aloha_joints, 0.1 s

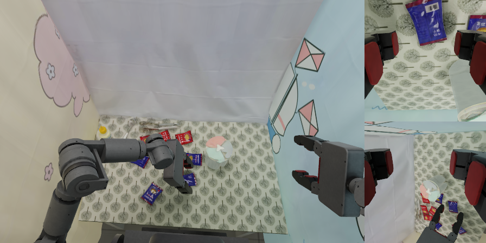R joints 103 108 66 94 -155 -74 -117, 380 -398 439, 56 1 -83, -83 -3 -56, 106. L joints -52 112 -144 86 14 41 -153, 381 -5 70, 0 -29 -96, 100 -4 2, 106. Camera 37 11 1261, 49 3 -87, 6 -100 0
[-0.901, 1.960, -2.519, 1.506, 0.248, 0.709, -2.665, 1.00, 1.803, 1.879, 1.155, 1.642, -2.699, -1.288, -2.048, 1.00]

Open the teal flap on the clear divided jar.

[-0.869, 1.974, -2.500, 1.498, 0.260, 0.690, -2.661, 1.00, 1.803, 1.879, 1.155, 1.642, -2.699, -1.288, -2.048, 1.00]
